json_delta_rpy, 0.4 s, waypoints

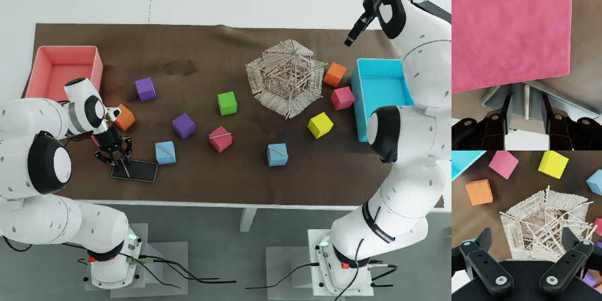R 595 -382 338, -10 22 -97, -79 58 21, 88. L 264 393 29, -44 -25 -86, 50 -87 0, 36. Camera -175 9 1197, 39 0 -92, 3 -100 1

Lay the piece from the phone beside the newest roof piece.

{"right": {"position": {"x": -0.1, "y": 0.3, "z": -0.4}, "rotation": {"roll": -0.2, "pitch": 0.3, "yaw": 0.0}}, "left": {"position": {"x": 0.0, "y": 0.0, "z": 2.0}, "rotation": {"roll": 0.2, "pitch": -0.3, "yaw": -0.1}}}
